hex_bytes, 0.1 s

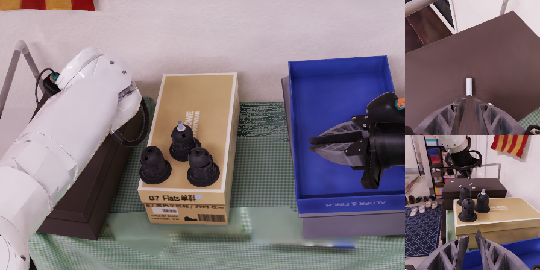R 65 744 551, -90 34 27, 29 1 96, 15. L -330 802 662, -44 82 38, 66 1 75, 16. Camera 957, -11 78 62, 99 14 0

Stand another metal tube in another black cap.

800800800800800800D408008017F8800800800D33
